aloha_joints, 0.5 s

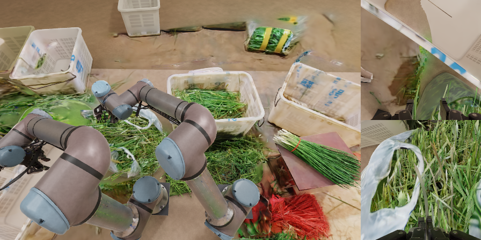R joints 139 -55 73 -116 -94 -35, 402 436 540, 14 7 -99, -99 10 -14, 5. L joints 157 -79 100 -103 -97 138, 109 721 569, 6 -17 -98, 94 35 0, 40. Camera -174 49 1438, 54 3 -84, 3 -100 -1
[2.734, -1.385, 1.737, -1.801, -1.689, 2.401, 0.45, 2.433, -0.963, 1.273, -2.020, -1.640, -0.606, 0.05]

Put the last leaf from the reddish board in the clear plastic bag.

[2.734, -1.385, 1.737, -1.801, -1.689, 2.401, 0.46, 2.525, -0.889, 1.483, -2.429, -1.703, -0.587, 0.00]
